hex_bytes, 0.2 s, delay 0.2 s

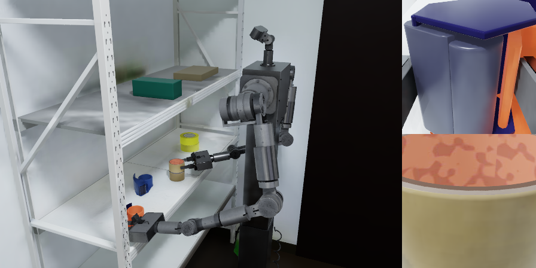R -103 817 1756, -98 14 -14, -14 0 99, 79. L -322 864 1249, -91 21 35, 36 0 93, 39. Camera 900, 0 34 94, 100 0 0

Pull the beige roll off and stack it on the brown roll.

7EF8057FC8008008001BD7EA80780D800800800FFF
